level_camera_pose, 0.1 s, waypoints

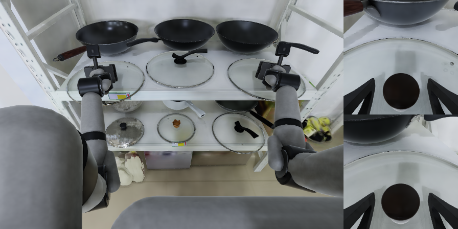R 427 396 664, 25 33 91, 96 1 -27, 65. L -285 391 635, -16 33 93, 98 -1 17, 66. Base. Camera 21, 0 72 70, 100 0 0
R607599416525533591596501473065 L429598409484533593598499517066 B500500500

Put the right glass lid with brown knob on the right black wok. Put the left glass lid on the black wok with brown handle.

L429598409484532593599499517065
